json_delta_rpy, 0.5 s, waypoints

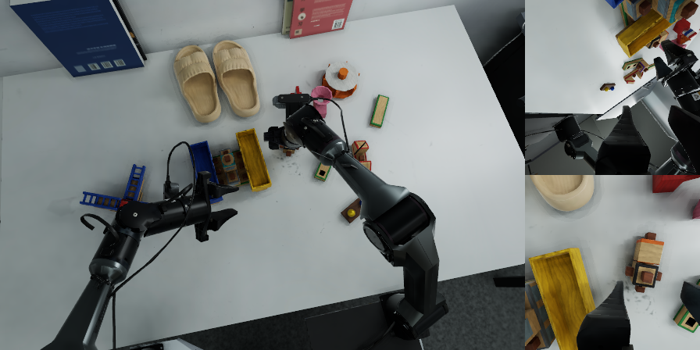R 451 -131 72, 23 -4 -97, -16 -99 0, 66. L 300 42 180, 18 -78 -60, 80 -24 55, 47. Camera 118 13 930, 29 -6 -96, -19 -98 0

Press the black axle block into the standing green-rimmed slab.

{"right": {"position": {"x": 5.5, "y": -14.3, "z": 9.4}, "rotation": {"roll": 1.9, "pitch": 0.2, "yaw": 23.1}, "grip": 0.55}, "left": {"position": {"x": -0.1, "y": -0.2, "z": -0.2}, "rotation": {"roll": -0.1, "pitch": 0.1, "yaw": 0.0}}}
